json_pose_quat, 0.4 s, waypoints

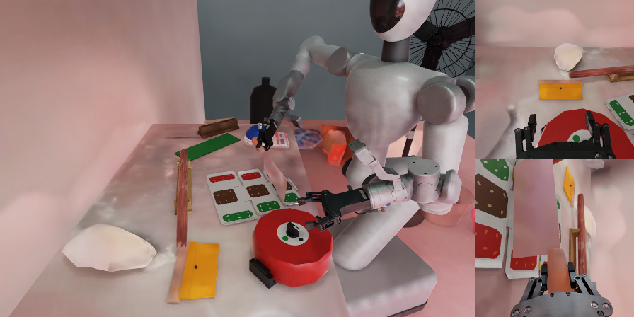R 377 -178 114, 65 64 -41, 50 5 86, 28. L 464 320 212, 92 -26 -30, -26 -96 4, 70. Camera 762 745 646, -25 -82 -51, -95 30 -1
{"right": {"position": [0.377, -0.178, 0.114], "rotation": [0.125, 0.445, 0.713, 0.526], "gripper": 0.028}, "left": {"position": [0.464, 0.320, 0.212], "rotation": [0.093, 0.799, -0.096, 0.586], "gripper": 0.070}}

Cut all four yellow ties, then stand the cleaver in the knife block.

{"right": {"position": [0.380, -0.179, 0.104], "rotation": [0.126, 0.447, 0.714, 0.525], "gripper": 0.000}}
